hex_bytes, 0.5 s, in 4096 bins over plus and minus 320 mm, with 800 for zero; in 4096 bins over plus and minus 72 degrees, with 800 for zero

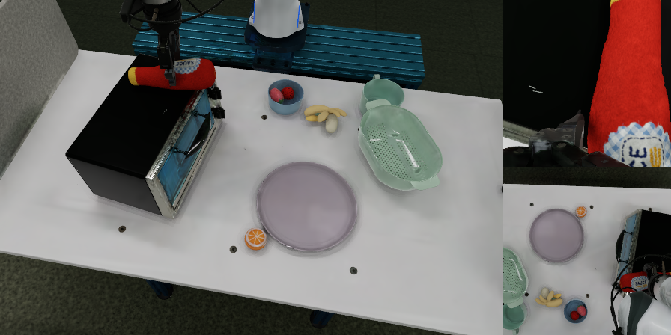R -199 675 728, -2 100 1, 0 -1 100, 81. Camera 918, 0 84 55, 100 1 0

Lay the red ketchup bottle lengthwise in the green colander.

8018007FE7FE7F8800CB1
